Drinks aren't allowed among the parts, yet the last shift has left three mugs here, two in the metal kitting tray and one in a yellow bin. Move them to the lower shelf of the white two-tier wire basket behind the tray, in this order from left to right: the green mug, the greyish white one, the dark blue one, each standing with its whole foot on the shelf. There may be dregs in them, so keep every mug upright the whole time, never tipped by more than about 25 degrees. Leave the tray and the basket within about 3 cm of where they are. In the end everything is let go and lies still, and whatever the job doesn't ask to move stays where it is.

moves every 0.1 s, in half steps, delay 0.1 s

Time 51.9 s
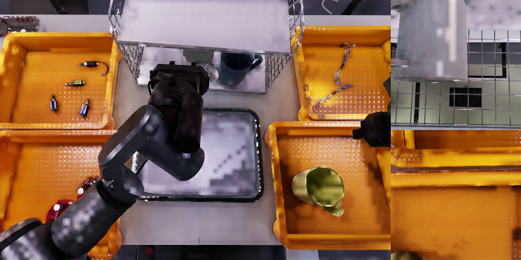C573 R595613280498599514600502497045e600573212 L493610323508550586400503507036e443588223

L498498494e489498505
hold
L503498500
hold
L483500500499496498500e493500497
L431502500493486497500e479500485
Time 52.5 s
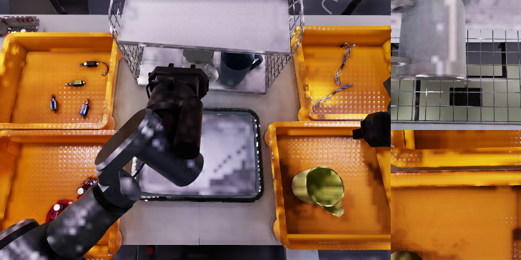C573 R595613280498599514600502497045e600573212 L493609321507550586400503507036e440587222

L363506495485472496500e461498469
L314502481482464496500e446492455
L291488466482462498500e436488445
L293474449484464502500e434480442
L314458439490468503500e435476441
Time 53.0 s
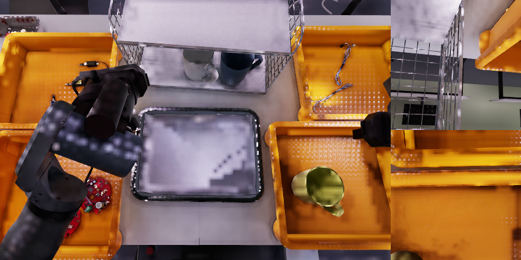C573 R595613280498599514600502497045e600573212 L448606315485562577403505477036e428585212

L346452436492476506500e443472445
L387454446495486506500e456476455
L434470466497492507500e473482473
L474488484e489492488
L494498495
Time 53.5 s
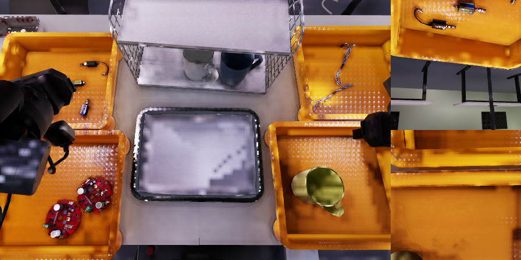C573 R595613280498599514600502497045e600573212 L424597305473564572406500465036e418581203

hold
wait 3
R498502497498502501500e502498499
R496510488495506506500e505496496
R491518474488512514500e510492493
R489524461480518520500e515486489
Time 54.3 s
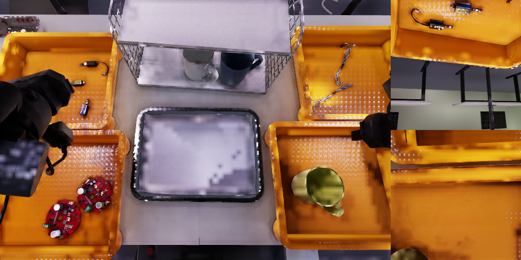C573 R594615278494599510599507492045e601572211 L423597304473564572406499465036e418580203

R487526451474524526500e519482486
R485526442469530529500e522478482
R484520437465536530500e525476480
R485512434463542531500e525472480
R485504434459548532500e526470479
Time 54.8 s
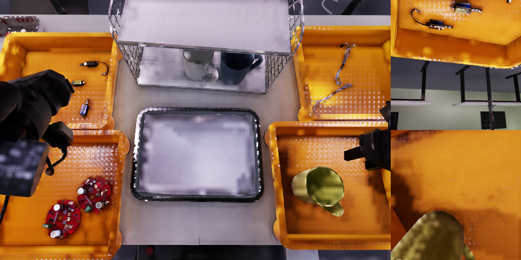C573 R589620265470595490590525463045e606567208 L423597304473564572406499465036e418580203

R487494438456550532500e526468481
R490484448457552529500e524468482
R493476456457552529500e523468484
R498470467458552528500e522466486
R504468478460550524500e521468488
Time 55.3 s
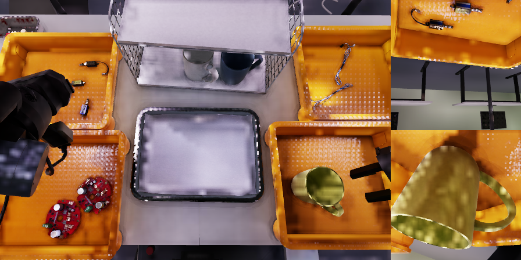C573 R586615251434572480549521415045e612559203 L423597304473564572406499465036e418580203

R507468485462546520500e517470490
R509470491468540518500e514474492
R509476496475532513500e513480493
R509482499481524508500e509484496
R506490501489514505500e506490498
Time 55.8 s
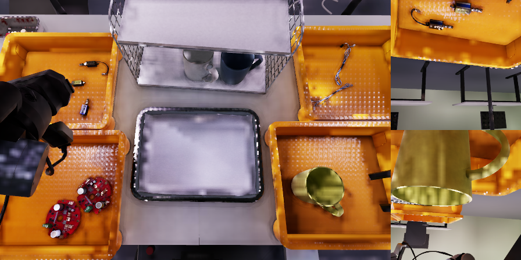C573 R587607250419557488516502401045e616553201 L423597304473564572406499465036e418580203

R503496500495506504500e503496500
hold
hold
hold
hold
R492508496500500500489
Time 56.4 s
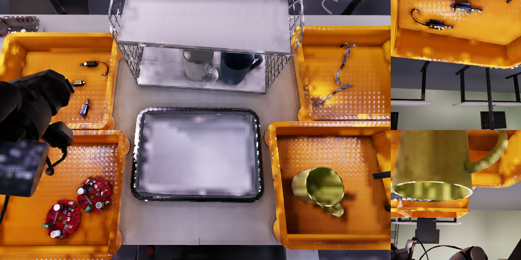C573 R587607250418556489513500401045e616552201 L423597304473564572406499465036e418580203

R483514493500500500489
R477516489500500500493e507484493
R477518489e511478495
R482518486
R483516490
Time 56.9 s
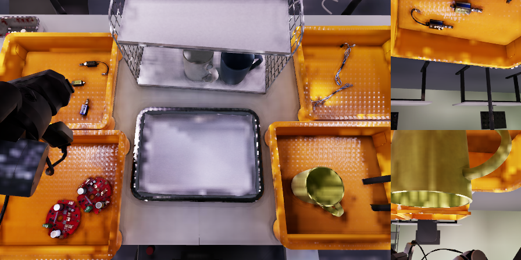C573 R583611248418556489513500401035e617550199 L423597304473564572406499465036e418580203

R481516491
R479520491e503494498
R483518493e506490501
R486516491
R483518493
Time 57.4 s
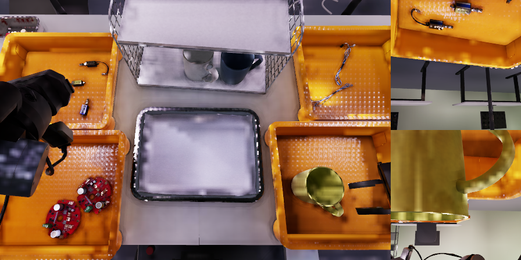C573 R579615247418556489513500401035e617550198 L423597304473564572406499465036e418580203

R485516493
R486516495
R486516498
R485516496
R488516497
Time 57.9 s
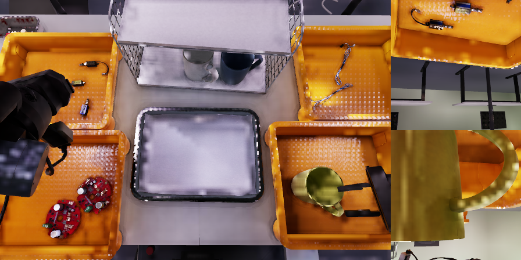C573 R576619245418556489513500401035e615552198 L423597304473564572406500465036e418580203

R490516497
R492514499
R492514499
R494508499
R496508498
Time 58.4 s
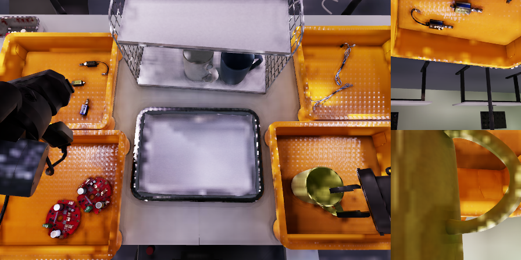C573 R574622245418556489513500401035e614554198 L423597304473564572406500465036e418580203

R494510499
R494510499
R496510501
R496510501
R494508499
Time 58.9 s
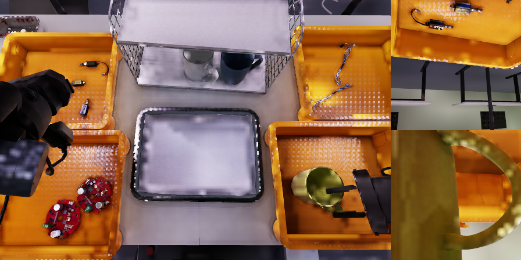C573 R573624244418556489513500401035e614555198 L423597304473564572406500465036e418580203

R497506500
R497506500
R497506500
R497506500
R497506500
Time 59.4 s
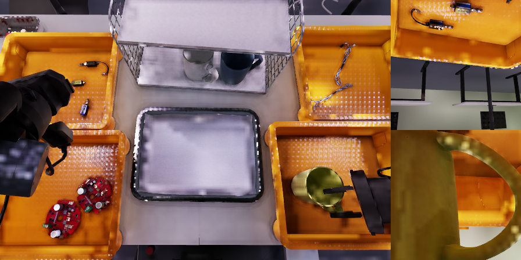C573 R572625244418556489513500401035e613556198 L423597304473564572406500465036e418580203

R497506500
R497506500
R498506501
R498506501
R497506500
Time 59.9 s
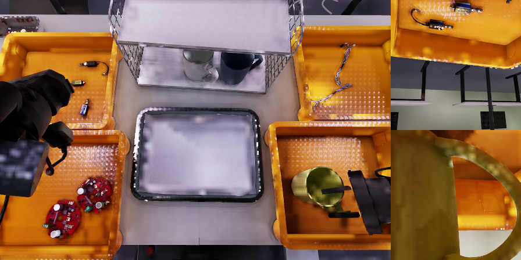C573 R572627244418556489513500401035e613556198 L423597304473564572406500465036e418580203

R497508500
R497508500
R496506501
hold
hold
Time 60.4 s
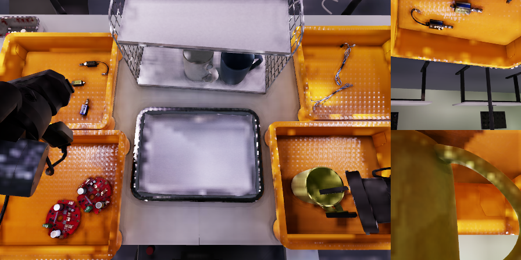C573 R572628244418556489513500401035e612557199 L423597304473564572406500465036e418580203

hold
hold
R500500500500498500465
R500500500500498500465
R500500500500500500479
R502500499500500500490
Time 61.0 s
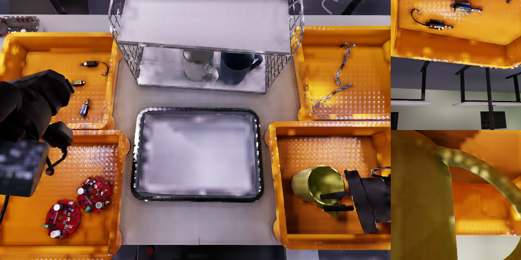C573 R571628244418556489514500401011e612557199 L423597304473564572406500465036e418580203

R502500499500500500490
R502500499500500500490
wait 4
R500488500
R500476500
R500474503
R498474504
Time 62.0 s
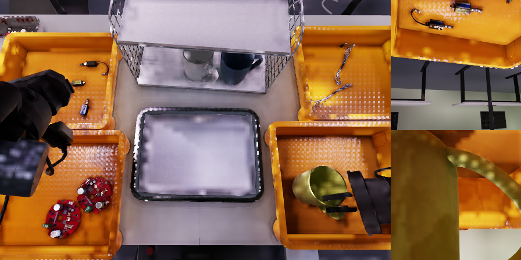C573 R571626244418556489514500401010e613556198 L423597304473564572406500465036e418580203

R498470504
R498474504
R498476504500502500491
R496472505500506500491
R499476506
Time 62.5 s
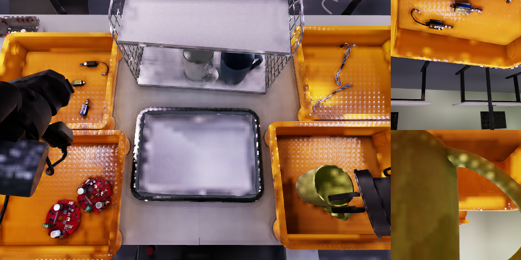C573 R571619244418556489512499401010e614552195 L423597304473564572406500465036e418580203

R498482504503510500491
R497482507503518500491
R496482505500522500491
R496482505500520500491
R494482505501520502491
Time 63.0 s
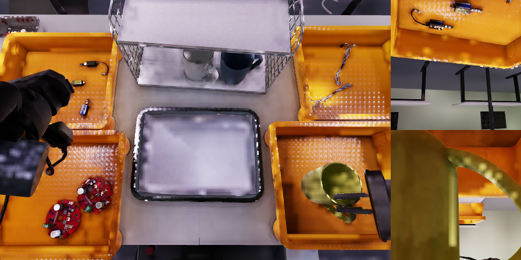C573 R571615245417556501499500400010e613549189 L423597304473564572406500465036e418580203

R495482506501520502491
R496482505501520502491
R496482505501520502491
R495482506500522500491
R495482506502522499491
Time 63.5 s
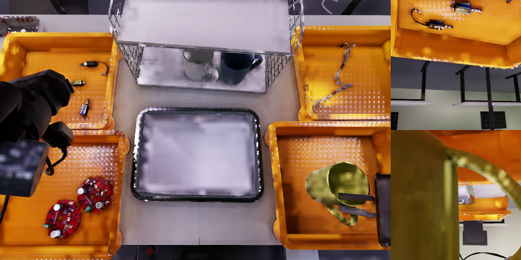C573 R570611246419556517478499402010e609546179 L423597304473564572406500465036e418580203

R496482505503520500491
R496484505501520502491
R495482506501520502491
R495482506500520500491
R495484506500520500491
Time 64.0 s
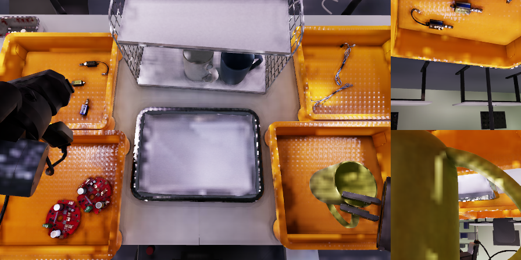C573 R570608247423556531463499407010e605543171 L423597304473564572406500465036e418580203

R495484506502520499491
R496490505503512500491
R498494501
R500496503
R500496503
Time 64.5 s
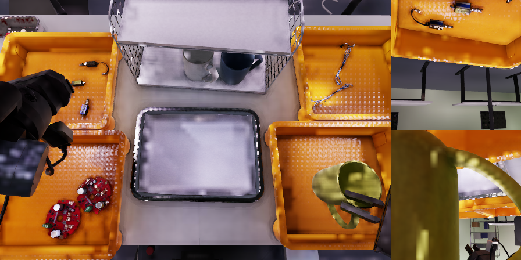C573 R569606247427556539453500412010e601542167 L423597304473564572406500465036e418580203

R498498504
R498498504
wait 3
R491500504e500506503
R469500512498494504491e500522510
R438502523497486507491e499546526
R409500534500480507491e496566540
R388496543500476507491e491580553
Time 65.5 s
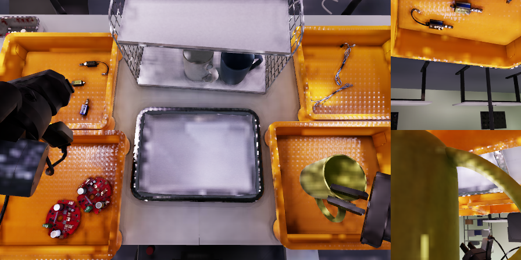C573 R561606251423555534458498409010e600548171 L423597304473564572406500465036e418580203

R377488552504474505491e489588570
R372476558507472500491e484590583
R373466559509474496491e477586595
R378454563515480494491e471578604
R386444560519484492491e468564607
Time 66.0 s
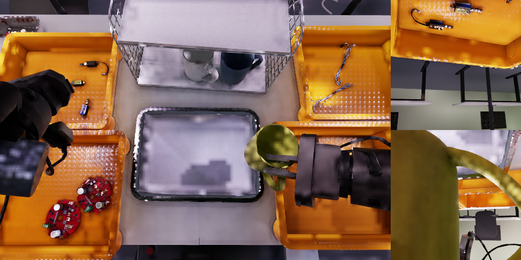C573 R530601265418554519478501402010e596569190 L423597304473564572406500465036e418580203

R398438554519488492491e467550605
R413436547520492493491e467538598
R431440537519496496491e470526581
R448450527515498497491e477516561
R469470515509500499491e485508538
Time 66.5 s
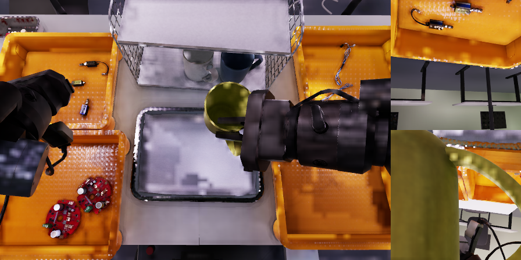C573 R507586278421556523484518403010e588580213 L423597304473564572406500465036e418580203

R486486505e495502514
R496498498
hold
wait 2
R498502501e500500503
R497510510496506498491e498502504
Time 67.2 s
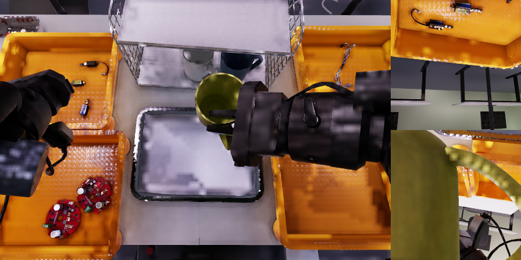C573 R506584278421556524484519403010e587581217 L423597304473564572406500465036e418580203

R496518518492512499491e493502507
R491526526489518498491e490504510
R489534533485522496491e488506514
R486540535485526496491e484506519
R484544539485530496491e483506517
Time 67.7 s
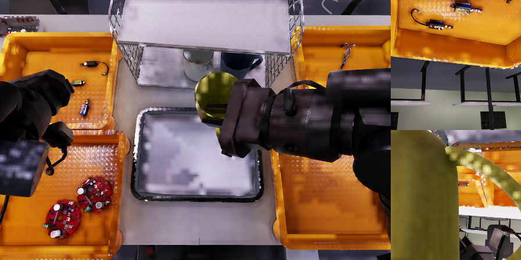C573 R504591285426561530470511405010e585582219 L423597304473564572406500465036e418580203

R482546537485532496491e480506520
R482546540486532495491e476506522
R479548540489534495491e476506525
R476546539492534496491e476506525
R473540534496532498491e475504523
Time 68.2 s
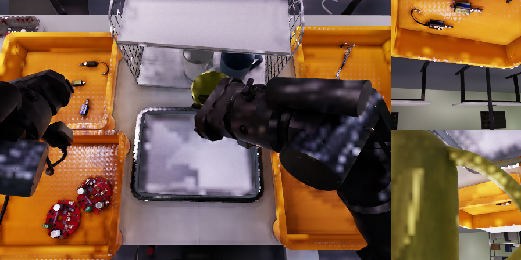C573 R500603295441568544442501419010e580583224 L423597304473564572406500465036e418580203

R473534534502532499491e475504523
R469528529504528499491e475504523
R468520528507526500491e475502523
R466512525510522503491e476502522
R464506518514518505491e478500518
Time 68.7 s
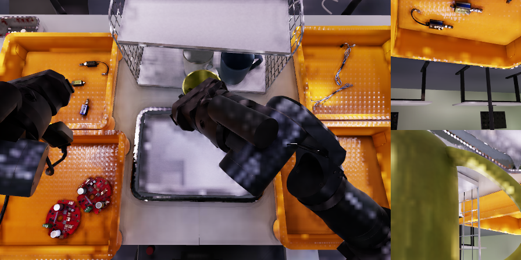C573 R493610305456565562420503440010e573584230 L423597304473564572406500465036e418580203

R464502516515516507491e480500517
R464496511515512507491e480500517
R466492507514508505491e482500516
R468492503514506505491e485500513
R474492501512504506491e490500510
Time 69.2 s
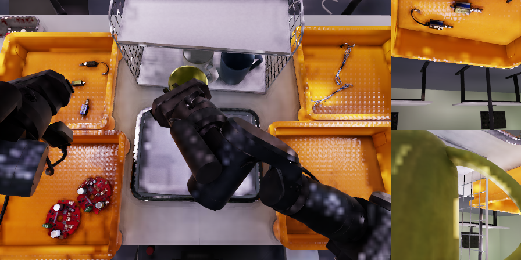C573 R485609307461554574413505451010e569584233 L423597304473564572406500465036e418580203

R480494500508500504491e492500506
R488496501506500501491e495500504
R494498502e497500502
hold
hold
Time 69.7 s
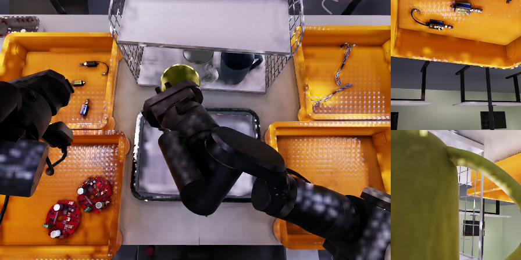C573 R482608307460550577413505451010e567584234 L423597304473564572406500465036e418580203

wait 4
R494506509
R491510519
R489510525
R490510527
R493506517
